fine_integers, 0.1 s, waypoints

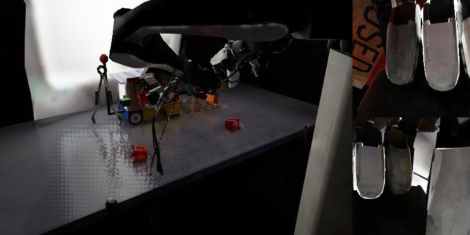R 431 -219 108, 15 10 -98, -98 17 -13, 14, tips 41 90 66, 42 50 71, 27 74 5, 41 73 -7, 56 69 -19. L 476 120 107, 43 6 -90, 89 -16 42, 32, tips 34 -102 74, 36 -44 77, 19 -74 13, 33 -75 -2, 47 -74 -14. Camera -288 583 412, 73 -56 -38, -61 -79 0
43110,-21950,10834,-19125,22654,-281,1374,4109,9026,6618,4240,4977,7088,2702,7394,464,4135,7259,-713,5632,6903,-1892,47586,11976,10685,21501,18618,5494,3210,3407,-10173,7390,3648,-4394,7693,1924,-7394,1303,3258,-7512,-249,4684,-7443,-1439

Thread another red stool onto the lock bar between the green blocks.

43050,-21914,10789,-19054,22741,-420,0,4120,9056,6619,4240,4965,7092,2703,7394,466,4133,7259,-716,5631,6903,-1892,48479,11130,10475,20639,19514,5673,0,3406,-10187,7392,3648,-4391,7694,1924,-7394,1303,3256,-7511,-252,4684,-7443,-1439
